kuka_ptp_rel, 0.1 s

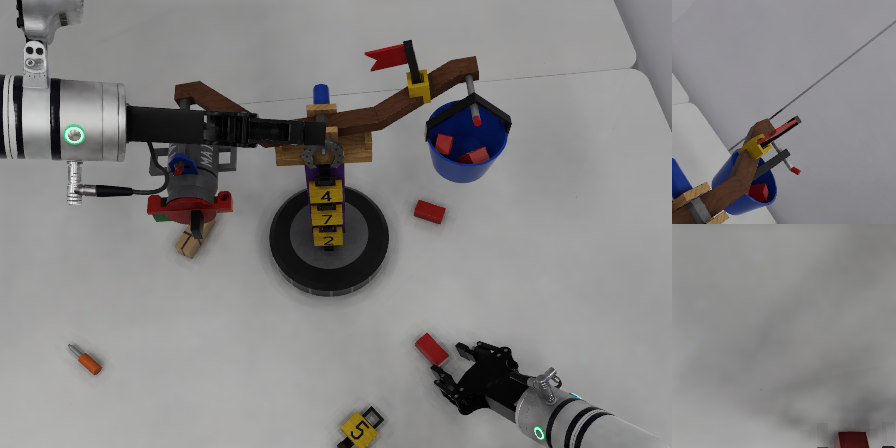R joints -17 97 -123 -93 57 21 -219, 286 -194 32, 58 39 -71, -56 83 0, 36. L joints -69 -67 164 64 165 -53 59, 404 -33 368, 6 -95 -32, -60 -29 75, 29. Camera 93 -28 799, 46 -5 -89, -11 -99 0

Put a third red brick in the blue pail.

R: PTP_REL {A1 1.01, A2 0.78, A3 -0.20, A4 1.51, A5 0.12, A6 -0.51, A7 -0.27}
R: GRIP(35.8)
L: GRIP(28.7)
